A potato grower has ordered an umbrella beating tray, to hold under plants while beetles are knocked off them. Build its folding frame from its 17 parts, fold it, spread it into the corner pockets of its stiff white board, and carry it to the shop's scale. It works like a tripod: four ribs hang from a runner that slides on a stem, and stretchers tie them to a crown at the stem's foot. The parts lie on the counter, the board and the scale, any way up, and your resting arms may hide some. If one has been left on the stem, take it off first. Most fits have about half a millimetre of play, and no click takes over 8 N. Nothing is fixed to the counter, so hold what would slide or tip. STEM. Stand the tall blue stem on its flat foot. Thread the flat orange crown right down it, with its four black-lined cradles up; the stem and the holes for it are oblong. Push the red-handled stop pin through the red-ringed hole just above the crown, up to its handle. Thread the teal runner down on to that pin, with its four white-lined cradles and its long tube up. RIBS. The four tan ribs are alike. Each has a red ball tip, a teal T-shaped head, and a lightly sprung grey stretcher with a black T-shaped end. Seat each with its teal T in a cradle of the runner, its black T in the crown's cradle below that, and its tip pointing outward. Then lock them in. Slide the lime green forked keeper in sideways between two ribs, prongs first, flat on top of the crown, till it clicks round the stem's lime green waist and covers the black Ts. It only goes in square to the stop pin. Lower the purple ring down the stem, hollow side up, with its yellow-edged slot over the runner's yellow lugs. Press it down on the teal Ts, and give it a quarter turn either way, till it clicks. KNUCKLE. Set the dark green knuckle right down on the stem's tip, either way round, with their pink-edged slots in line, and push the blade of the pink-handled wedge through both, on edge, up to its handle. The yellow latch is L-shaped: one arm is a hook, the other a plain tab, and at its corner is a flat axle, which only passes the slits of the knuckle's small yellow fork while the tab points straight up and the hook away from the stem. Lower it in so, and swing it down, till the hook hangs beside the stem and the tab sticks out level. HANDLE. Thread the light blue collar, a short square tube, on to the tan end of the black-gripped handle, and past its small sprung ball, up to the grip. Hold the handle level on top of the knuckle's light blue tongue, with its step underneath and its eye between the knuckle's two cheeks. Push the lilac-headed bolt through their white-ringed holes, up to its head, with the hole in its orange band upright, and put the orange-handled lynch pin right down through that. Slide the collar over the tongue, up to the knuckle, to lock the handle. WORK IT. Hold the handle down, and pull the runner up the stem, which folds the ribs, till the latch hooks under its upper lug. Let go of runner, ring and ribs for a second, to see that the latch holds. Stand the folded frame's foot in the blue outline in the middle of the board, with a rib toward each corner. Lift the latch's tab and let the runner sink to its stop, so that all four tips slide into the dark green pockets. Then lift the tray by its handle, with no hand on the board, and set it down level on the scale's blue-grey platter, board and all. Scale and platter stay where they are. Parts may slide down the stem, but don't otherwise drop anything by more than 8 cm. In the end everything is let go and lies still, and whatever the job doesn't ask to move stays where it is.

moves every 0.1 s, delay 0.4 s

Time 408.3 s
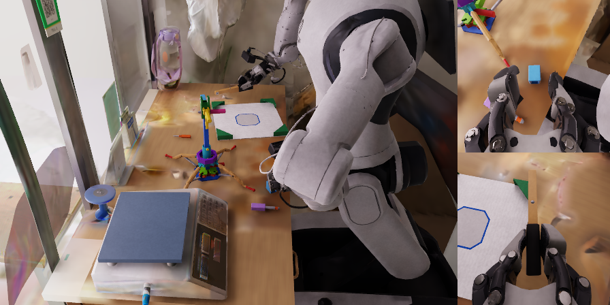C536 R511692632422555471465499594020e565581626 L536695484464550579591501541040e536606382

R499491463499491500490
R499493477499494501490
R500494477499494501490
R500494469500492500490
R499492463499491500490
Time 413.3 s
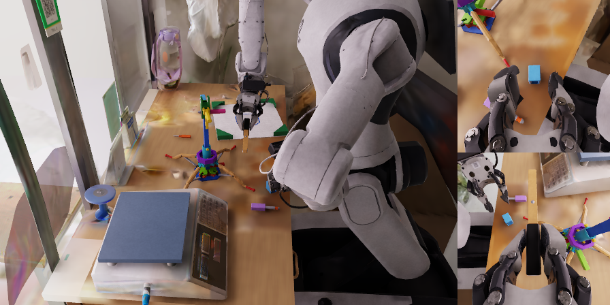C536 R514667507492551414400498509020e523559586 L536695484464550579591501541040e536606382

L498509504
L496516508
L495517508
L497510505
L498508503
L497509504
L497509504
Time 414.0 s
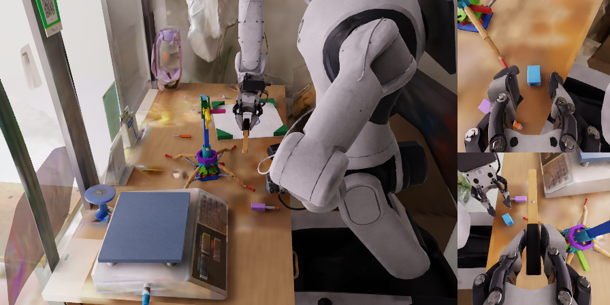C536 R514667507492551414400498509020e523559586 L536699485464550579591501541040e535609384

L498506503
L498505502
L498506503
L498506503
L498506503
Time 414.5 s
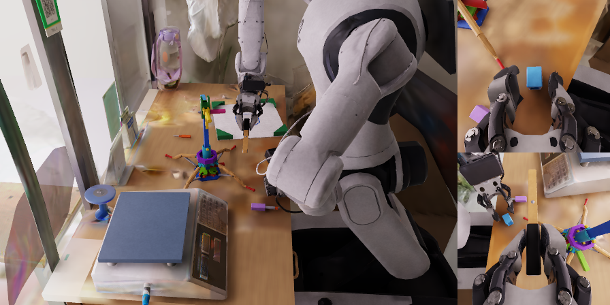C536 R514667507492551414400499509020e523559586 L535703487464550579591501541040e534613387

L499503501501499500469
L499501500501499500469
L499501499500500500480
L498501499500500500486
L498501499500500500486
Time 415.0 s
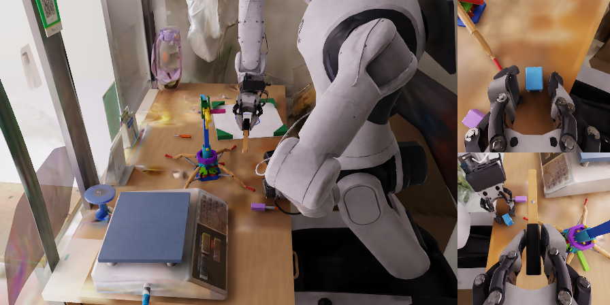C536 R514667507492551414400499509020e523559586 L534706489464550579591501541035e534615389

L499501499500500500486
hold
hold
hold
hold
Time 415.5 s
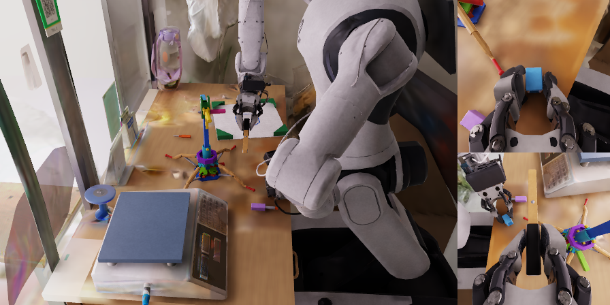C536 R514667507492551414400499509020e523559586 L534706489464549580591500541024e534615389

L499494499
L499488499
L502476497
L505468494
L504478496
L502491500
L502497502
L502498502
L502498502
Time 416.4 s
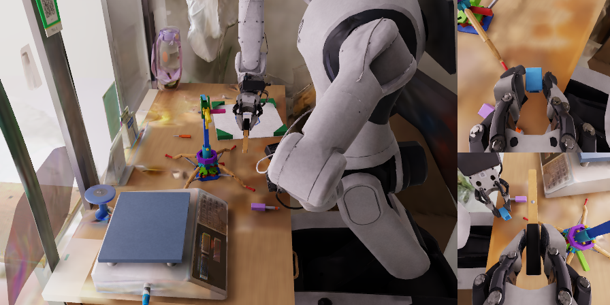C536 R514667507492551414400499509020e523559586 L535697487464550579591501541024e535609384

L501499501
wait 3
L498488498500503503490
L496478496501507506490
L488474492501510510490
L483474489501512512490
L479476489502513512490
L478478489502513513490
L477481488501513514490
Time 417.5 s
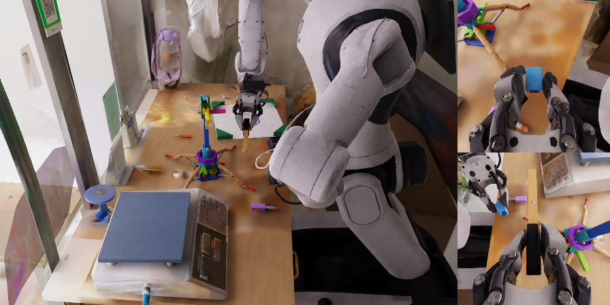C536 R514667507492551414400499509020e523559586 L534690486468546583594506534024e535603382

L478482488501513513490
L478483489502513513490
L479484489502513513490
L481485489501513513490
L482485490502512513490
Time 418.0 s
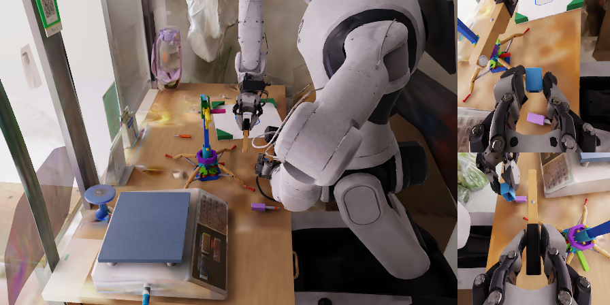C536 R514667507492551414400499509020e523559586 L526678482481537591596526509024e536590377

L481481488499513508490
L480479486496514503490
L479479489494504496490
L484485492493496489490
L493488495493493486490
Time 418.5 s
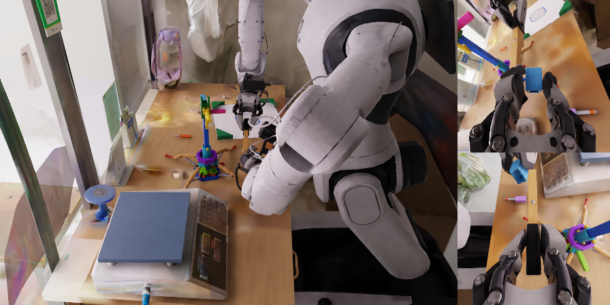C536 R514667507492551414400499509020e523559586 L519669477499531595588545487024e536583376

L494491496493492486490
L497494499493493486490
L498499502493493485490
L499505505495495489490
L501509506497498494490
